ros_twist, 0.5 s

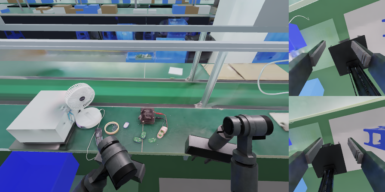R 411 -239 139, 15 -3 -99, -24 -97 -1, 49. L 359 74 126, 13 -4 -99, -35 -94 0, 49. Base. Camera 144 0 742, 76 0 -65, 0 -100 0

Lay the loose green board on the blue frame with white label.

right_twist: {linear: {x: 0.000, y: 0.000, z: 0.000}, angular: {x: 0.00, y: 0.00, z: 0.00}}
right_gripper: {position: 0.048}
left_twist: {linear: {x: 0.000, y: 0.000, z: 0.000}, angular: {x: 0.00, y: 0.00, z: 0.00}}
left_gripper: {position: 0.047}
cmd_vel: {linear: {x: 0.049, y: -0.001}, angular: {z: 0.000}}
